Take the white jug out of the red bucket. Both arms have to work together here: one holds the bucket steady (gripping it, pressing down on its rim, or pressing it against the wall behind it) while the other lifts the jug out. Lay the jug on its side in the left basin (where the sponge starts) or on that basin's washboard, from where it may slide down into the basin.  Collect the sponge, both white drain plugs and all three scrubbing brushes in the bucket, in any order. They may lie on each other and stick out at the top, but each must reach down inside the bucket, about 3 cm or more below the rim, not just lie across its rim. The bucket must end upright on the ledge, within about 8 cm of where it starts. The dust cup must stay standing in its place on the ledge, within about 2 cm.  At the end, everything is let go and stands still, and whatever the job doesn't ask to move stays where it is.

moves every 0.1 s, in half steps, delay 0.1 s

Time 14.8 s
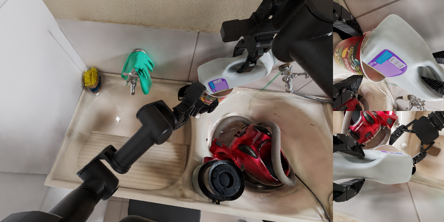C566 R574622357501599515486485598057e597567265 L552658347563541565572498431095e450642254

R501470497500500500460e496472498 L499498506
R500440496500500500460e493460497 L497498507e484490517
R502418499502500499460 L496500505e479488520
R501412502 L496500505
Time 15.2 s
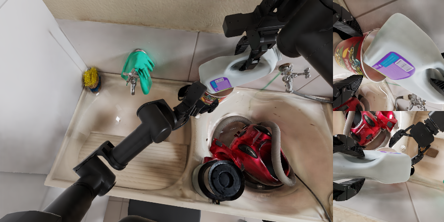C566 R574614356500599513486487598055e596562265 L553658347563542565572499431093e447640257

R505410490501500502490 L496500505500498500494
R510410478500502504490 L496500505500498500494
R527426441497506514490 L496500505500498500494e479486523
R544440407494508520490 L496500505500498500504e475482525
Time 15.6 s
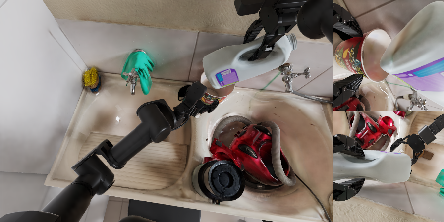C566 R575598349496599511488489599055e600556260 L553658347563541565572499431092e445640257

R552454390491510524490e590480414 L472502482498496501500
R544458386491510527490e581482407 L449504456496492500500
R541456383488512526490 L469524458479478497500
R532454381486512530490 L498538473464462494500
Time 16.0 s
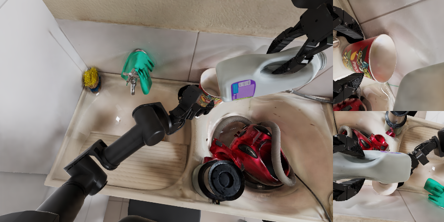C566 R583592328479598503495496600055e614554246 L546659343559544568576498436086e442640256

R521450381487512532490 L515542482455458492514
R519448382487514532490 L504548488455458495500e561490507
R516454401488514526490 L469558479453466503496e515484528
R514462421489512521490 L437564473451474512491
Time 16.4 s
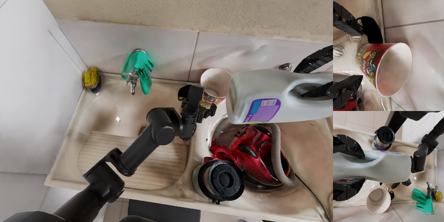C566 R586583304457590494503508600055e624552229 L546668339540563567591480464096e455643251

R507478458495506510490 L411564466455482514490
R508490490 L403560461456490513495
R503498501 L401570465461492513500e451496516
L399578473465492512500e438492522
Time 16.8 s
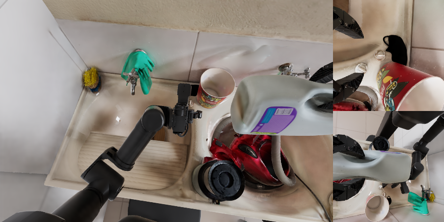C566 R587579296450586492506512599055e625550221 L529681332526585546596481481086e454642253

Re496486490 L403588480472494515500
Re495482489 L417592483472496512500
R504496502 L422600487475494509500
L424600495477494509500e459482525
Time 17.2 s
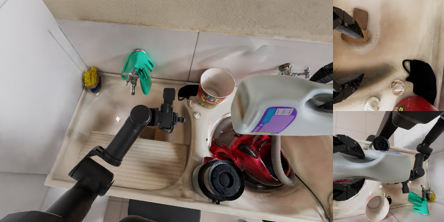C566 R587579296450587493506512599055e625548220 L510702328517595527598486489086e444640257

L427604496480494510500e465478531
L430604501483494511500
L442590501486496508500
Re495482489 L453570503490496506500
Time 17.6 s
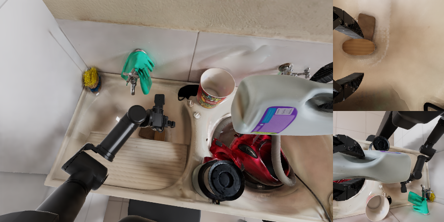C566 R587579296450587493506512599055e625548220 L499721327512598517599489493086e441638260

Re495482489 L473534505495496503500
R504500500 L488508503
L499494506
L499494503
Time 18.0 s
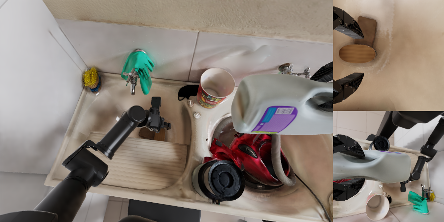C566 R587579296451587493506512599055e624546219 L494728327509599514599491495086e441636263

L499496503
L497498502
L497498502
hold
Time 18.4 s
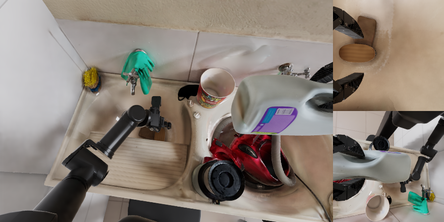C566 R587579296450586493506512599055e624546219 L494728328510599514599491495086e441636263

hold
hold
L500526500498504501500
L501554497498508501500
L500572493498508501500
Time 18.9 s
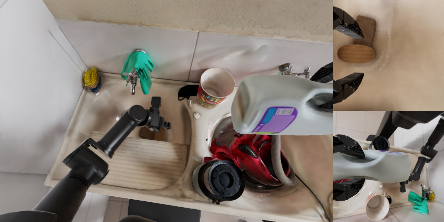C566 R587579296450587493506512599055e624545219 L494731328510599514599491494086e443635264

L502576492498506501500
L499568494
L500558496
L499532498
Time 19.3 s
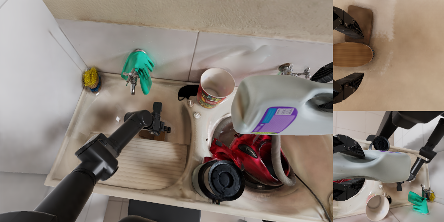C566 R587579296450587493506512599055e624545219 L494747327511599513599491491086e452631268

L499510498e524486509
hold
hold
hold
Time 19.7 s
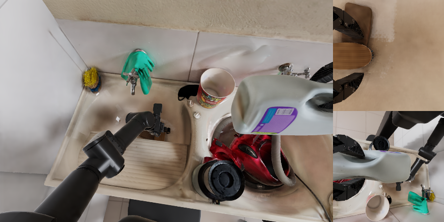C566 R587579296450587493506512599055e624545219 L494748327509599513599492490086e456629270

hold
hold
L502500499500500500460
L502500499500500500460
L502498499500500500462
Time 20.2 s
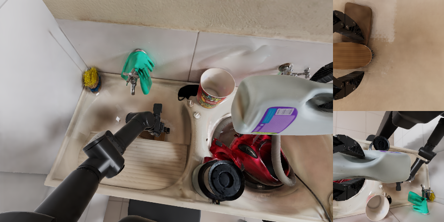C566 R587579296450587493506512599055e624545219 L494748327510599513599492490063e456629269

L500498500500500500478
L497500499500500500478
L497500499498500501478
L500476500
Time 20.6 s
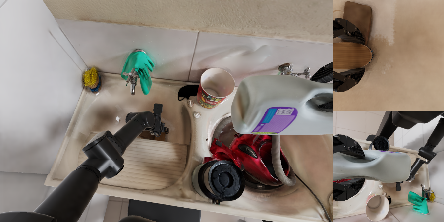C566 R587579296450587493506512599055e624545219 L494748327510599512599492491063e454630269

L501450502
L503418508505500497490e410526480
L507396507507500496490
L536388520524510497490
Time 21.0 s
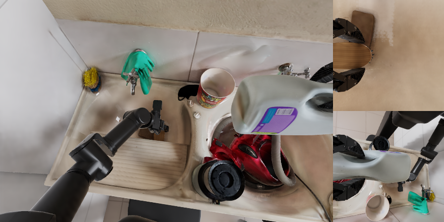C566 R587579296450587493506512599055e624545219 L494733328509599514599493491063e444633266

L568388531540518496490
L583388524543524497490
L576388521541526498490
L567382517529524498490
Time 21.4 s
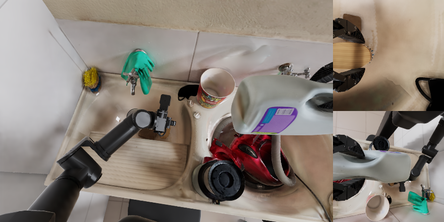C566 R587579296450587493506512599055e624545219 L507710334514591540597496474063e436635263

L560378513520524497490
L553370514512524497490
L546366514511522498490
L545362512508522497490
